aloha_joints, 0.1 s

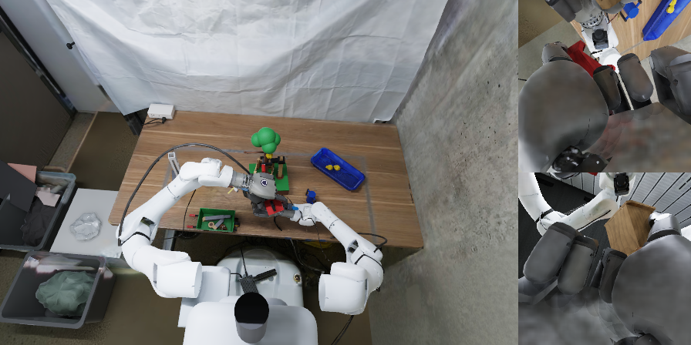R joints -28 -38 -57 -79 108 -47 49, 410 56 275, 8 39 92, 29 -89 35, 38, tips -32 -143 236, -30 -191 237, -7 -141 131, 15 -145 126, 32 -145 125. L joints 21 49 34 -123 16 -41 -45, 344 -27 284, 6 -27 -96, 32 -91 27, 59, tips -54 127 240, -54 198 240, -17 134 146, 1 139 144, 16 149 121. Camera -128 5 1299, 51 3 -86, 8 -100 2
[0.369, 0.863, 0.599, -2.141, 0.272, -0.709, -0.783, 0.62, -0.054, 0.127, 0.240, -0.054, 0.198, 0.240, -0.017, 0.134, 0.146, 0.001, 0.139, 0.144, 0.016, 0.149, 0.121, -0.492, -0.664, -0.989, -1.375, 1.890, -0.822, 0.848, 0.40, -0.032, -0.143, 0.236, -0.030, -0.191, 0.237, -0.007, -0.141, 0.131, 0.015, -0.145, 0.126, 0.032, -0.145, 0.125]

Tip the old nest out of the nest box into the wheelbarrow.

[0.411, 0.921, 0.556, -2.123, 0.266, -0.775, -0.746, 0.16, -0.054, 0.127, 0.240, -0.054, 0.198, 0.240, -0.017, 0.134, 0.146, 0.001, 0.139, 0.144, 0.016, 0.149, 0.121, -0.504, -0.668, -0.986, -1.372, 1.923, -0.846, 0.859, 0.00, -0.032, -0.142, 0.236, -0.029, -0.191, 0.237, -0.007, -0.141, 0.131, 0.015, -0.145, 0.126, 0.032, -0.144, 0.125]
